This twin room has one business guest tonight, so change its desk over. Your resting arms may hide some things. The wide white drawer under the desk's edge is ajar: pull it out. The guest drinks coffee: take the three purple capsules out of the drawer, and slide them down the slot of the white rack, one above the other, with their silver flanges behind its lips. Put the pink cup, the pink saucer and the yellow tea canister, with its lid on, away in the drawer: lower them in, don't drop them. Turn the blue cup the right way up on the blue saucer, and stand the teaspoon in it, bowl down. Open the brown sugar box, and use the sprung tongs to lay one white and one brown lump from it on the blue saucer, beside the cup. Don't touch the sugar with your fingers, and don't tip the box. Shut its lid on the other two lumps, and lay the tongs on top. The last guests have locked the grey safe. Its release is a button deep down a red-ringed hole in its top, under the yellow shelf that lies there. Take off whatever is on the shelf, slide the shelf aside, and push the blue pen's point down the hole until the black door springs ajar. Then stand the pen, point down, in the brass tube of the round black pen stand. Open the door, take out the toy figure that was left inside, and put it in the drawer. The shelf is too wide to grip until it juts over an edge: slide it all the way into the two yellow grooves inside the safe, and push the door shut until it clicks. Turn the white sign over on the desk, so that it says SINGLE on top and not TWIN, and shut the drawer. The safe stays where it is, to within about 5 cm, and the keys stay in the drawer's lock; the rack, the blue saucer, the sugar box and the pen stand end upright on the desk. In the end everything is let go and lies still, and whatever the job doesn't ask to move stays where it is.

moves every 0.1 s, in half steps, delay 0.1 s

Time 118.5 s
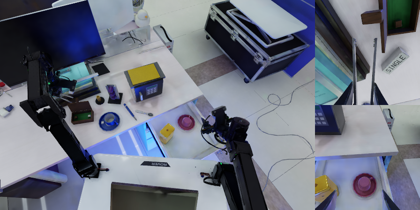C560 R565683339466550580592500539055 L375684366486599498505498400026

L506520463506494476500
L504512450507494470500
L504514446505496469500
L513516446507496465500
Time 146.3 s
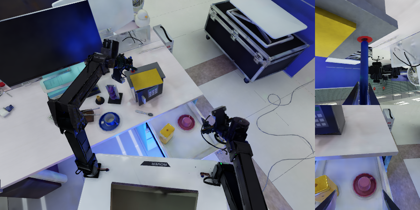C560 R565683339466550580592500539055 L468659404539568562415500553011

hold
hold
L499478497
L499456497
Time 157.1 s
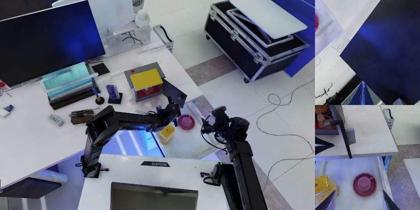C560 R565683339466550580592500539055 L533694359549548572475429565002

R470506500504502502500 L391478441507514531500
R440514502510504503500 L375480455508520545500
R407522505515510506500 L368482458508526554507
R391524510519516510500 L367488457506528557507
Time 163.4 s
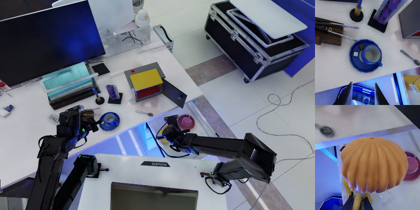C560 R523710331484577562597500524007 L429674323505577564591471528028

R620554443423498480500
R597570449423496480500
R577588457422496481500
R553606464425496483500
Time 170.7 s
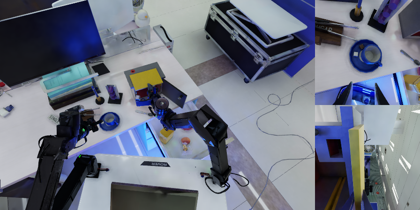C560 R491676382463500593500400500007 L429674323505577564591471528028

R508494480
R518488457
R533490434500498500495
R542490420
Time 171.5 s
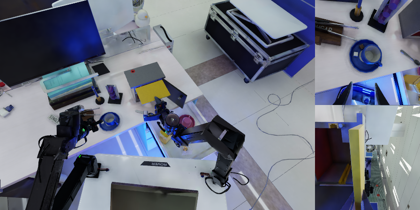C560 R501677360460502592499400501007 L429674323505577564591471528028

R510574489
R501568503
R495534518504500505495
R491506529504500505495
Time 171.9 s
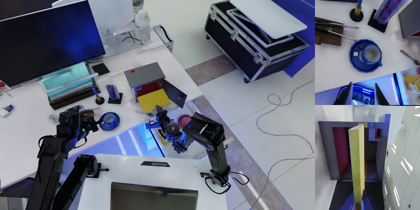C560 R502692358461503592498400502007 L429674323505577564591471528028

R489490535504500505495
R487496529
R493502517
R497504505
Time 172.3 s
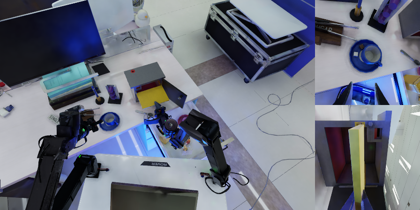C560 R500691363461499592501400500007 L429674323505577564591471528028

hold
hold
hold
R500502504
R501504507
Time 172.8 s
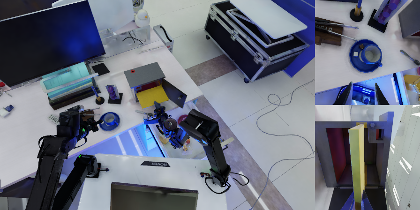C560 R500692364461500592500400500007 L429674323505577564591471528028

R502504505
hold
hold
hold
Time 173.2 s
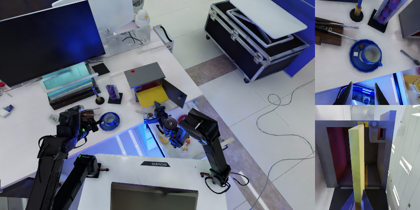C560 R500693364461500592500400500007 L429674323505577564591471528028

R499498506
R496498512
R494500515
R494502515
R497504510
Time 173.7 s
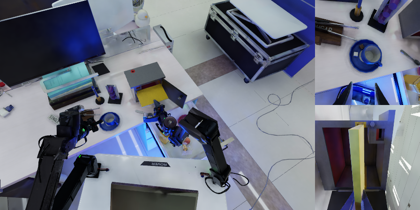C560 R499692367461500592500400500007 L429674323505577564591471528028

R498502504
hold
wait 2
R496500512
R491500522
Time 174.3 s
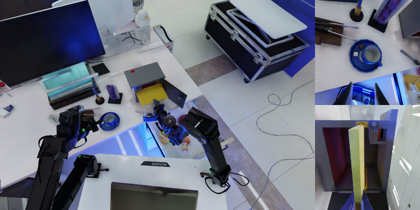C560 R499692368461500592500400500007 L429674323505577564591471528028

R485502537
R479500548
R478500554
R478502554
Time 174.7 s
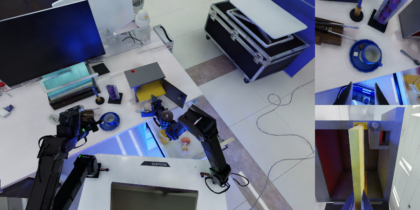C560 R495692375461500592500400500007 L429674323505577564591471528028

R477502553
R477502553
R480500546
R484500539
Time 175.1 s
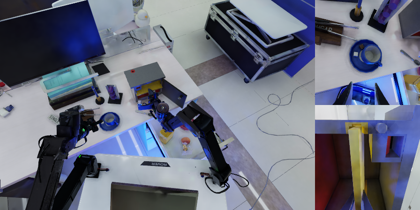C560 R491692386461500592500400500007 L429674323505577564591471528028

R487500529
R491502525
R495502513
R497500505
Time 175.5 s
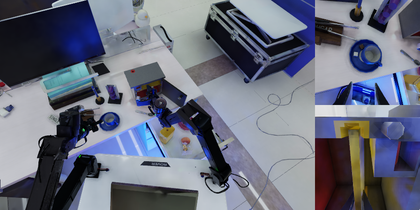C560 R489692391461500592500400500007 L429674323505577564591471528028

R498500504
R498500504
R500500504
R500502504
R498502504
R498500504
R500500504501500498519
R498502504501500498519
R510502476498500499513
R523508447
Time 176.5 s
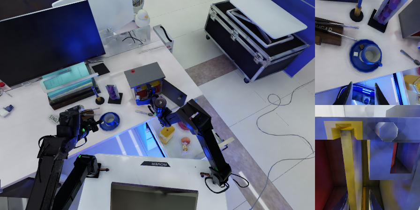C560 R489692391461500592500400500024 L429674323505577564591471528028

R542496420490498511500 L518514514497490501500
R556482407482496525500 L537526528493480501500
R574480406464494542496 L554540551490460502500
R584484404451490554500 L566548564488446501500
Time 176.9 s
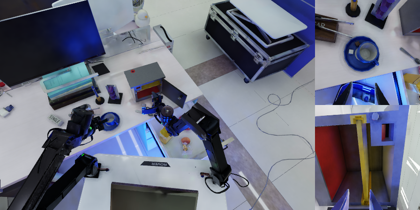C560 R498692376459506591507401510024 L436678326501580560591474533028

R593494409443488561494 L577554572489440499500
R597506413439488560500 L580552576492440498500
R599514419439486560495 L583552575491440500500
R600518422440484559500 L584554572488442501500
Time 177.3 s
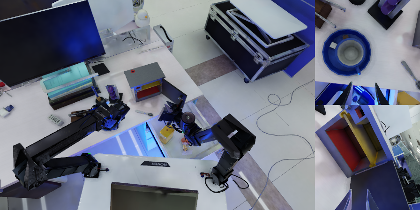C560 R518688359449518584540419542017 L452690339481587546575483564028

R602532443436482557495 L582556568486444501500
R602544465435480554500 L579556564485444503500
R587544503432466543495 L573554554483448502500
R571536533434454535500 L566550546482452504500
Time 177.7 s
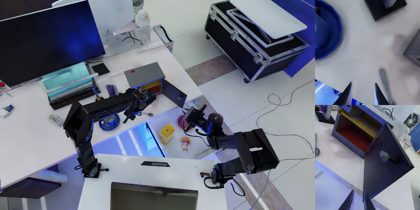C560 R540692353434526571558458570010 L470701354467590528549491587028

R547530552437448526492 L546536529484464505500
R529530552440448520494 L527526517486472504500
R494522533461466514500 L505508503491484504500
R467516512477484508500 L494500495495494504500
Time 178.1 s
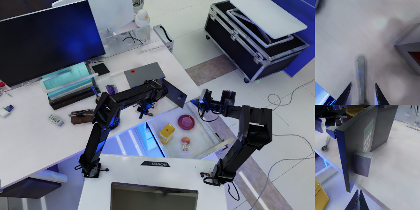C560 R550696368415535540540493591000 L481709361462592514530498595028

R467504503493492505500 L491496491
R487500500496498503500 L492496494
R498504495 L491496495
R499504493 L491496495
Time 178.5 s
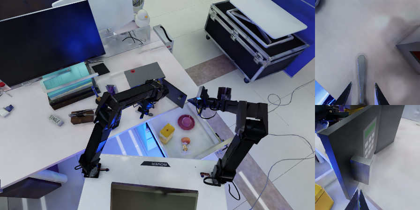C560 R546696369412534534535498594000 L481709361462592512528499596028

R499504493 L493496496
R497506492 L496496498
R499504493 L496498500
R500502496
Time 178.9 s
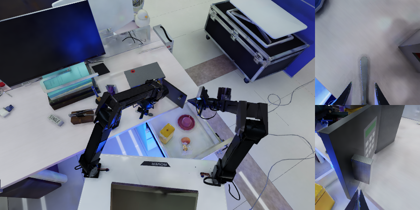C560 R546697369412535534535499594000 L480709360461591511528500596028

hold
hold
hold
L489518503
L480540508500498500500
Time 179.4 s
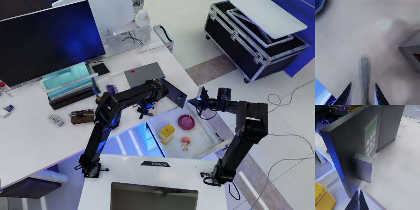C560 R546697369412535533535500593000 L479710360460591511528500596028

L481542510
L488534510
L495524504500502500472
L501514503500502500472
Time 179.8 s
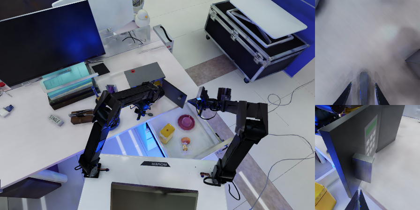C560 R546697369412535533536500593000 L475715361460591511526500597021

L502508501500502500486
L502506501
L503506499
L503506499
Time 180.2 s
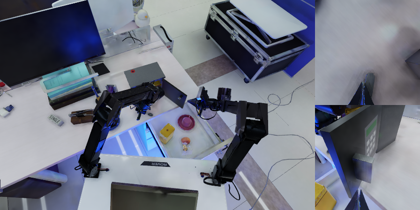C560 R546697369412535533535500594000 L475716362460591512527499596000

L503506499
L503506499
L503506499
L503504499
L501504498
L501504498
L505492498498502499514
L510480498498504499508
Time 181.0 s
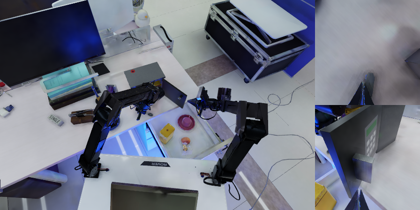C560 R546697369412535533535500594000 L476716362460591512527500596002

L512480502500508500518
L510480503499514502513
L505484503501514503516
L503484504501512503510
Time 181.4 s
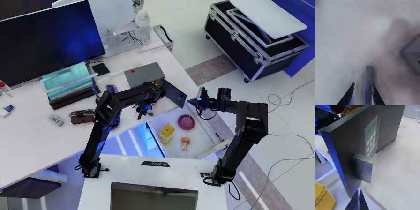C560 R546697369412535533535500594000 L478714362462591513533500595022

L500486504502506501505
L498486504
L498486504
L497486505
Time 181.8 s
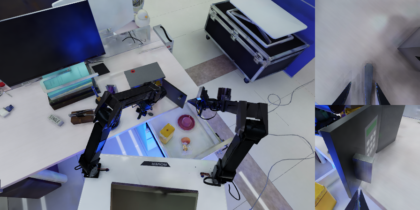C560 R546697369412535533535500594000 L479714362462591513536501593029

L497486505
L496486503
L497490501
L497496501
hold
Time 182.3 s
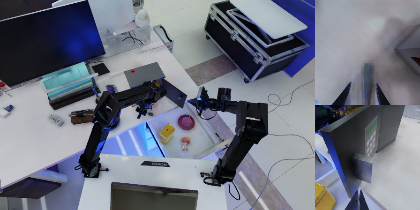C560 R546697369412535533535500594000 L479713362462591515536500593029

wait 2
L497508505501490503500
L495518513503480504500
L491528509501484503494
L487530502499490502494
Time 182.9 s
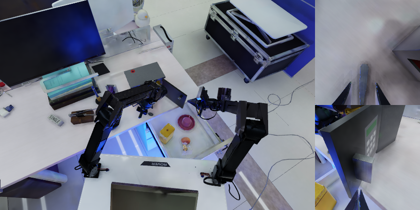C560 R546697369412535533535500594000 L479714364460591514531499595028

L495518502
L500512500
L500508500
L500508500
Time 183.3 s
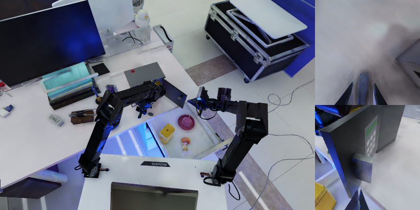C560 R546697369412535533535500594000 L477716365459591512528499596024

L501508498
L501506498
L499504497
L498504499
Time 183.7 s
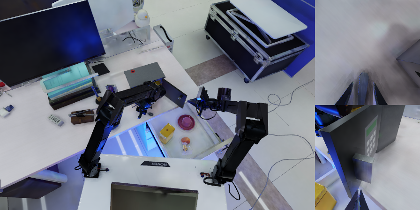C560 R546697369412535533535500594000 L477716365459590512528499596024

L500504500
hold
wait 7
L501502498498500499491
L501502498498500499491
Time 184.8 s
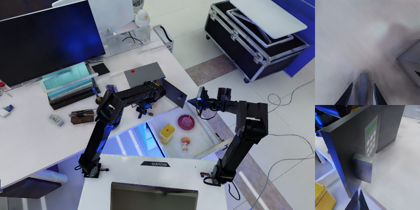C560 R546697369412535533535500594000 L477716364459590512528500596022

L503502499500500500489
L504502502501500498493
L504502505503500499493
L504502505503500499495
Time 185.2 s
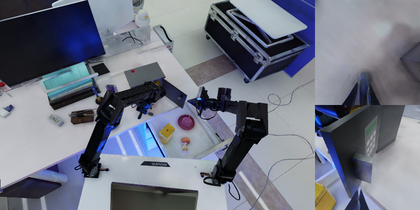C560 R546697369412535533535500594000 L477716363458590511528501596011

L504502505
L504502505
L504502505
L503502504
L503502504
L503502504
L503502504
L503502504
L503502504
L504502505
L500484491
L496466478
L478440461503500504490
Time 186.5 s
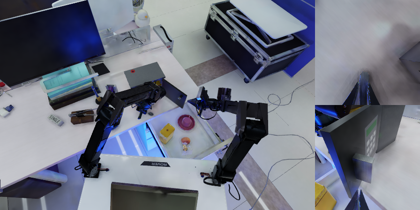C560 R546697369412535533535500594000 L477716363459590512528500596011

L463418451504502509490
L434396463513508527490
L412384479522512548490
L397376489527514560490
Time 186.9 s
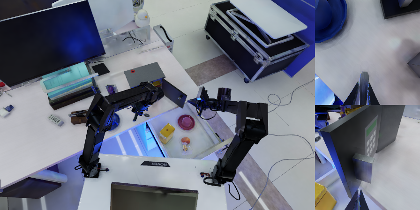C560 R546697369412535533535500594000 L470703356452586517530498595010

L395374490528516562490
L379394490530516563490
L367416491533518567490
L370448493530518563490
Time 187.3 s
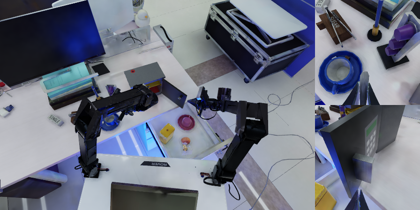C560 R546697369412535533535500594000 L450685353427559535541496591010

L378466497530518559490
L411482501528516546490
L441490505523514537490
L473488508516510522490
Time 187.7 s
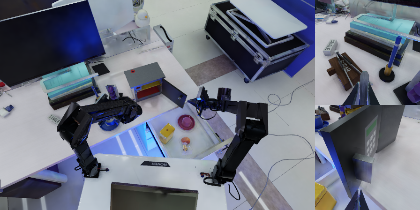C560 R546697369412535533535500594000 L428683351417528547549497587010

L494482508508506511490
L499478506505506507490
L498480504503504508490
L500480504503504508490
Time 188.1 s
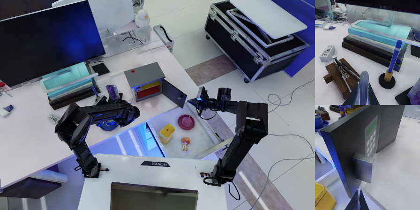C560 R546697369412535533535500594000 L426683351417523551551496586010

L498480504503504508490
L499486502
L500492500
hold
